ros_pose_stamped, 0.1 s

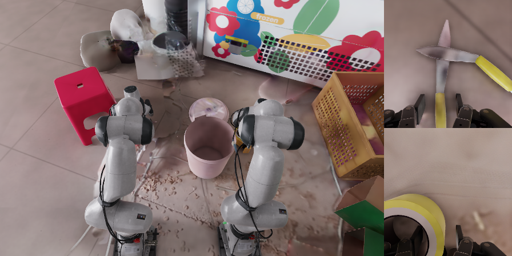R 534 -407 39, -1 0 -100, -50 -87 0, 50. L 664 303 11, 0 0 -100, -94 -33 0, 47. Camera -186 2 1274, 54 -3 -84, -3 -100 2
right_pose: {position: {x: 0.5335, y: -0.4067, z: 0.0385}, orientation: {x: 0.966, y: -0.258, z: -0.004, w: 0.001}}
right_gripper: {position: 0.0499}
left_pose: {position: {x: 0.6639, y: 0.3029, z: 0.0114}, orientation: {x: -0.817, y: 0.577, z: 0.001, w: 0.000}}
left_gripper: {position: 0.0468}

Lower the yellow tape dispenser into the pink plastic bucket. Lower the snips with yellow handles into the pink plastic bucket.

right_pose: {position: {x: 0.5336, y: -0.4066, z: 0.0385}, orientation: {x: 0.966, y: -0.258, z: -0.004, w: 0.001}}
right_gripper: {position: 0.0458}
left_gripper: {position: 0.0426}
